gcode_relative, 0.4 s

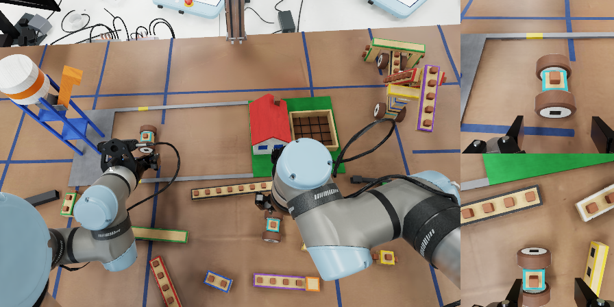R 357 -109 114, 1 -1 -100, -14 -99 1, 51. L 544 276 55, 71 2 -71, 3 -100 0, 67. Camera 192 -19 828, 41 5 -91, 0 -100 -5

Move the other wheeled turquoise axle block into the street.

T1 G91 G1 X-5.0 Y5.1 Z-7.6 A0.0 B0.0 C0.0 S51.6
T2 G91 G1 X0.0 Y0.0 Z0.0 A0.0 B0.0 C0.0 S67.2
